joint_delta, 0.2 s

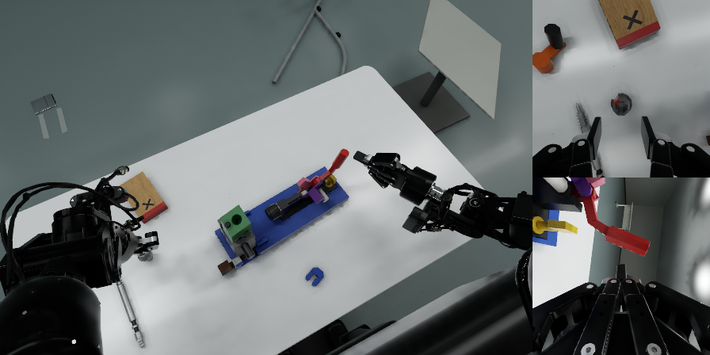R joints -1 -38 47 96 131 7 -23, 400 -208 141, 89 45 -10, 6 11 99, 0. L joints -103 28 65 -65 40 -36 -13, 438 326 102, 17 -4 -99, -22 -97 0, 47. Camera 136 167 847, 40 -20 -89, -45 -89 0

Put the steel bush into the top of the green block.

R513517501487501508507500 L500500500500500500500499
